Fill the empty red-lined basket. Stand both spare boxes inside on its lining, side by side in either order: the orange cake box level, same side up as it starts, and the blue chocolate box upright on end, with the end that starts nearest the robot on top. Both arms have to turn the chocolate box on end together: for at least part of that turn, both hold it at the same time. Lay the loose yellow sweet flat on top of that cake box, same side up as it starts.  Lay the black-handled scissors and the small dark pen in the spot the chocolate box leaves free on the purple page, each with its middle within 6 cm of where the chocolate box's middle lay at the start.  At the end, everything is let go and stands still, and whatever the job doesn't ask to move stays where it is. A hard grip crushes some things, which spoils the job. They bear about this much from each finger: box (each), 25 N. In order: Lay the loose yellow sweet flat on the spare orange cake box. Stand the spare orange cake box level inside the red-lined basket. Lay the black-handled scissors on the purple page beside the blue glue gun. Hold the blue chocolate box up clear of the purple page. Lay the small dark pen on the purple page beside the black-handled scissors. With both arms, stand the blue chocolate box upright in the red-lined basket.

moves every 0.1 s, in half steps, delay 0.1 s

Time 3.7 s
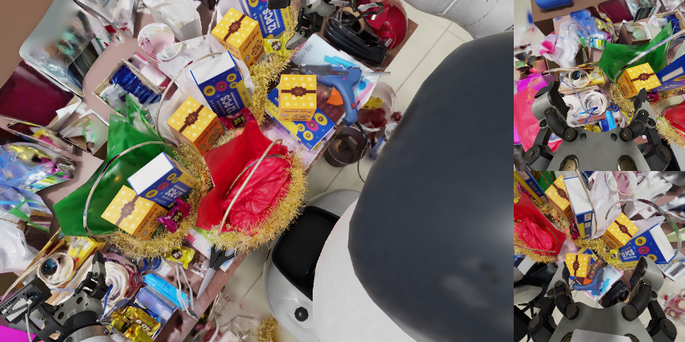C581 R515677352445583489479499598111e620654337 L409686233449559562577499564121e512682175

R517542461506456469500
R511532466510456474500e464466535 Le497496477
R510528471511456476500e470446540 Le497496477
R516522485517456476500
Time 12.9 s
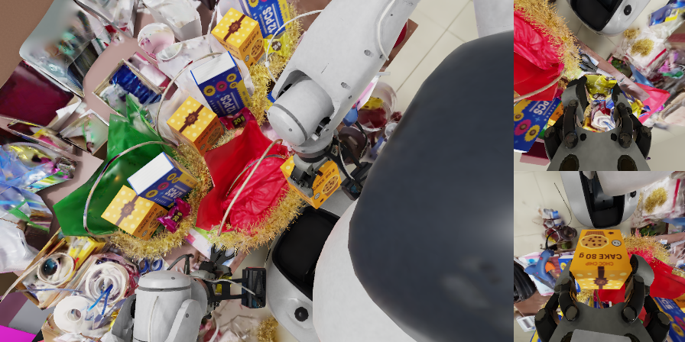C581 R531697274522594474430497429089e554580332 L483702225520598501500501400042e456596159

R401522431532486523500 L497498497
R404528436534482526500
R404532441535480528500e420506366 Le500474523
R423540462524478527500e443518404 Le502462532
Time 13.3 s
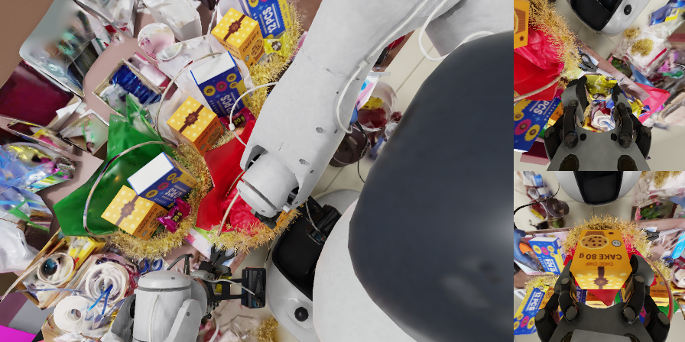C581 R510702263505600500437503423089e537581313 L483701226520598501500501400042e456592161

R441544481516476526500 L496498495
R466536496511484517500
R480524498506488511500e486532501 Le504464533
R490512500502494506500e493524513 Le504462533
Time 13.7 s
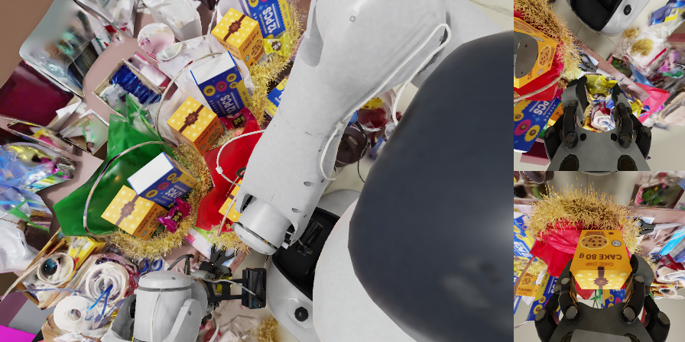C581 R501709261489599508448502415089e530585303 L483701226520598501499501400042e457588164

R500504497 L496500495
hold
hold
hold
